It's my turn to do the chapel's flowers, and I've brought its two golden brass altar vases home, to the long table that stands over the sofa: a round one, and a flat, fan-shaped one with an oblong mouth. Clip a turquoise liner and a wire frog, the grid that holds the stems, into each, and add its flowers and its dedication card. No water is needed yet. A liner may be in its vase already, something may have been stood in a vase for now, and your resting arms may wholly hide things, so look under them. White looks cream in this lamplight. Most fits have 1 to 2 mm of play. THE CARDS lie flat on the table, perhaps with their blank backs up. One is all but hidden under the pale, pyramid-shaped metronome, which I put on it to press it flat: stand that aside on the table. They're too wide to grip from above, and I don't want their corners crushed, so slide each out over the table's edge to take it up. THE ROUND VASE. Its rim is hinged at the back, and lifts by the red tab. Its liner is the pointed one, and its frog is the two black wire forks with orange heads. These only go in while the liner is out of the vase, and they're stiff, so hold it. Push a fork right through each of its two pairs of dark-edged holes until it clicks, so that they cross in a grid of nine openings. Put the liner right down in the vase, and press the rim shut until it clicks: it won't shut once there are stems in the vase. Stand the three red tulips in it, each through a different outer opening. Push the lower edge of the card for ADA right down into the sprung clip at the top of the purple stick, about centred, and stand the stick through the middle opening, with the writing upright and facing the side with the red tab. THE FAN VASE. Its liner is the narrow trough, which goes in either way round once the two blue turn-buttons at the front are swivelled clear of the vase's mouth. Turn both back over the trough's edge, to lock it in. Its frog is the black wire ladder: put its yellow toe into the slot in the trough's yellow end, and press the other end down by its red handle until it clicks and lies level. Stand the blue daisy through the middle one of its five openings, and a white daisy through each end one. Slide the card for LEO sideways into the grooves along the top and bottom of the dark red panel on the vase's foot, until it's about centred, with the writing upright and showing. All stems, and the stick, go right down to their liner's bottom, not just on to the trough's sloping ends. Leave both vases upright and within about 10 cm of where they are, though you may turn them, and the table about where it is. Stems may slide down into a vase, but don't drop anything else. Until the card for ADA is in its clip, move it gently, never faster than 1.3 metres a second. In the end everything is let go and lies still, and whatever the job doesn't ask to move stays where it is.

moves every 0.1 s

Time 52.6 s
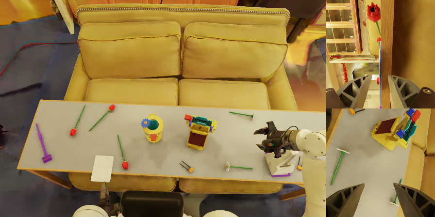C563 R603749340464587534479456588043e613707240 L423812306490500599500600500026e406741208

L495498515
L498498511
L500498507500501500474
L500499503500501500474
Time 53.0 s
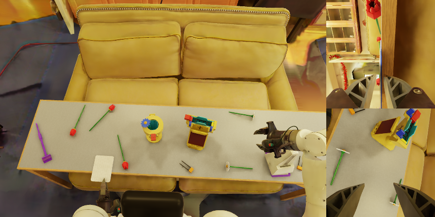C563 R603749340464587534479456588043e613707240 L422811310490500599500600500008e406741209

L500499501501500500488
hold
hold
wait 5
L500490500
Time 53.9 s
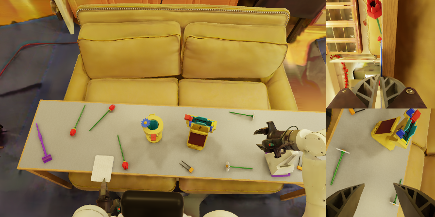C563 R603749340464587534479456588043e613707240 L423811310490500599500600500002e405740209

L500481500
L503469503493504489499
L508462506487508477499
L518457511485510471499
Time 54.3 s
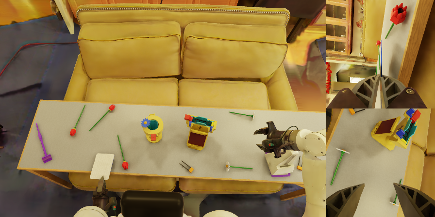C563 R603749340464587534479456588043e613707240 L423801311496512599515598489002e394727208

L524460513484510470499e453431525
L528462515485511470499e458432539
L529464517485511470499
L531467518484511470499
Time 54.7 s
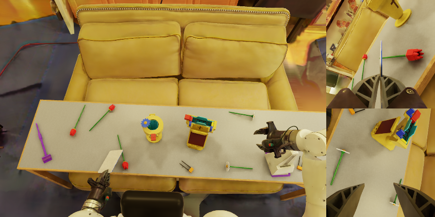C563 R603749340464587534479456588043e613707240 L434788316522536591553573458002e377698223

L535470517483512469499
L534469517484512468499
L530470518486511471499
L527479515486511472499
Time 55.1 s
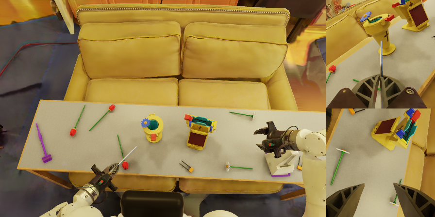C563 R603749340464587534479456588043e613707240 L448778321554542573569528433002e377687223

L526483513486511472499e489502527
L523488510485511473499e486507536
L522491507485511472499
L516495506486510474499
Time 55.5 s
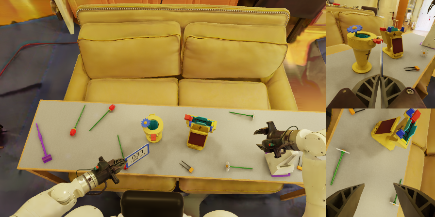C563 R603749340464587534479456588043e613707240 L459772324579529554560481422002e373690237

L512499505486509476499
L507500504489507482499
L503502502492505488499
L500502501496502494499
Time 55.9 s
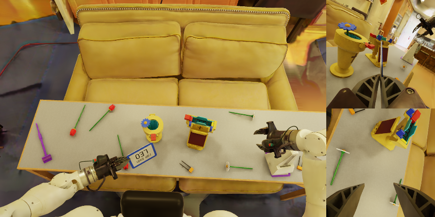C563 R603749340464587534479456588043e613707240 L462772325589516543546457422002e372696249

L500502500
hold
L502500499
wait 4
R485498505497499503522
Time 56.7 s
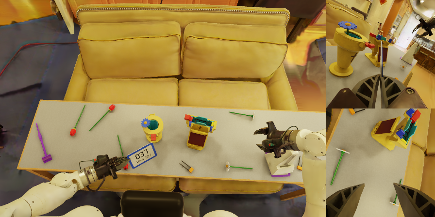C563 R601749341462586534479457588048e613705242 L462772325589516543545456422002e372696250

R471497510495497506522
R455501513490498509512
R444506514485500512500
R442512518481505511500
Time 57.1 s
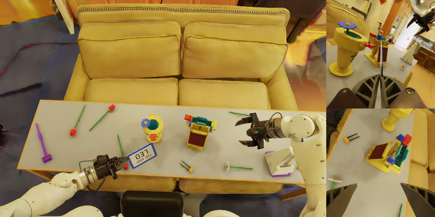C563 R580748348448583521485467593065e612689253 L462772325589516543545456422002e372696250

R446518521479509509500
R452528527481514505500e480481554
R458534533482518501500e477496553
R463534536486518499500
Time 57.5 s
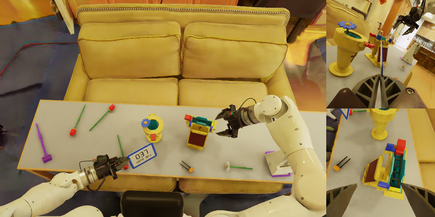C563 R561758361444582511509492599065e605679274 L462772325589516543545456422002e372696250

R472535538490517495500
R484529529494513495500
R490521521497509496500
R497510512499505497500
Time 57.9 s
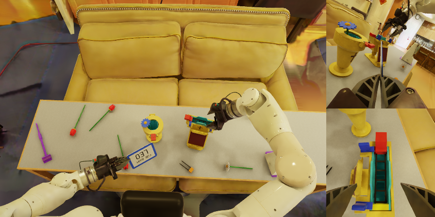C563 R554769372451586513525500597065e598679287 L462772325589516543545456422002e372696250

R499503504
R501499502
R501499502
R501499502
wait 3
R494510502
R488521503
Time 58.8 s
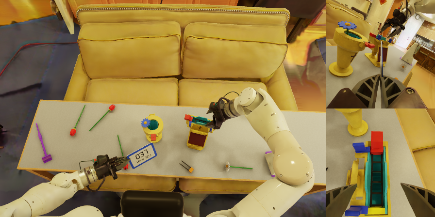C563 R553771374452587514526499596065e596680289 L462772325589516543545456422002e372696250

R485527500
R485527501
R489519501
R493512499
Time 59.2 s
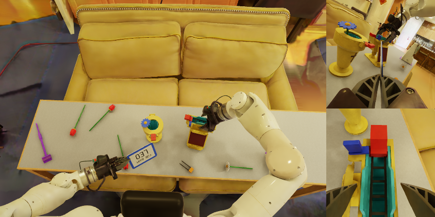C563 R548780374452587514526499597065e594683293 L462772325589516543545456422002e372696250

R497504500499501501460
R498502499499501501460
R500501499500500500460
R500501500500500500460
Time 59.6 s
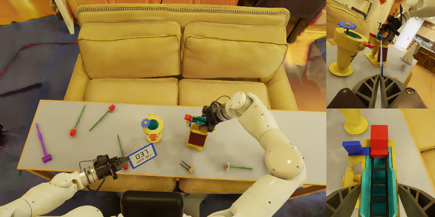C563 R547780374452586513526500596048e594684293 L462772325589516543545456422002e372696250

R500501500500500500460
R500501500500500500460
R500499500
R500497500
R500497500500511500490
R500497500500521500490e520504479
